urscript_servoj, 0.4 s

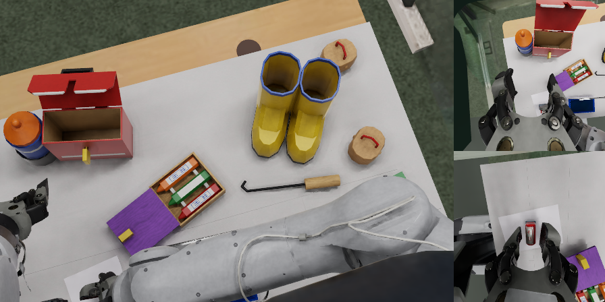R joints -26 -99 -17 -69 -29 3 39, 256 249 43, 4 55 -84, 100 -7 0, 37. L joints 82 -49 -83 -123 51 19 -69, 439 283 223, 63 -9 -77, -13 -99 0, 65. Camera 193 38 1048, 26 -7 -96, -28 -96 0
servoj([-0.4602, -1.7204, -0.2938, -1.2089, -0.5140, 0.0592, 0.6745]) # right
rq_move(176) # right
servoj([1.4365, -0.8473, -1.4400, -2.1471, 0.8920, 0.3246, -1.1984]) # left
rq_move(117) # left

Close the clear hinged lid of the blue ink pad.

servoj([-0.4463, -1.6993, -0.2877, -1.2489, -0.5070, 0.0676, 0.6910]) # right
rq_move(168) # right
